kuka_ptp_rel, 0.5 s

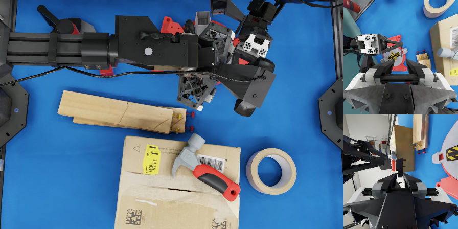R joints -43 14 31 63 86 -44, 44 -135 152, -87 36 -35, 34 -9 -94, 17. L joints 1 25 -22 10 67 25, 44 -77 201, 21 -32 -92, -86 38 -33, 36. Camera -178 7 784, 23 0 -97, 2 -100 1

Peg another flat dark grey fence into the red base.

R: PTP_REL {A1 0.07, A2 0.13, A3 -0.08, A4 0.03, A5 -0.06, A6 0.01}
R: GRIP(0.0)
L: PTP_REL {A1 -0.01, A2 0.11, A3 0.44, A4 0.04, A5 -0.53, A6 -0.14}
L: GRIP(37.0)
